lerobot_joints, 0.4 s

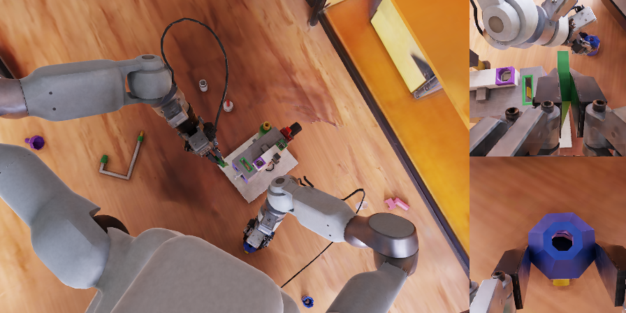R joints -7 73 -92 75 -10 27 -53, 140 -49 45, -57 4 -82, 5 100 1, 46. L joints -50 -16 104 -116 -36 -12 55, 287 130 410, -19 -67 -72, -88 44 -18, 8. Camera 122 3 1427, 19 10 -98, 46 -89 0
{"right_j1.pos": -7.2, "right_j2.pos": 72.7, "right_j3.pos": -91.8, "right_j4.pos": 75.0, "right_j5.pos": -9.5, "right_j6.pos": 27.2, "right_j7.pos": -53.4, "right_grip.pos": 45, "left_j1.pos": -49.9, "left_j2.pos": -16.2, "left_j3.pos": 104.4, "left_j4.pos": -115.7, "left_j5.pos": -35.8, "left_j6.pos": -11.6, "left_j7.pos": 55.1, "left_grip.pos": 8}

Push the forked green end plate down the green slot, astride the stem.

{"right_j1.pos": -7.7, "right_j2.pos": 72.4, "right_j3.pos": -91.0, "right_j4.pos": 75.0, "right_j5.pos": -9.9, "right_j6.pos": 27.2, "right_j7.pos": -53.9, "right_grip.pos": 0, "left_j1.pos": -60.0, "left_j2.pos": -34.1, "left_j3.pos": 121.5, "left_j4.pos": -107.5, "left_j5.pos": -53.8, "left_j6.pos": -19.9, "left_j7.pos": 49.6, "left_grip.pos": 0}
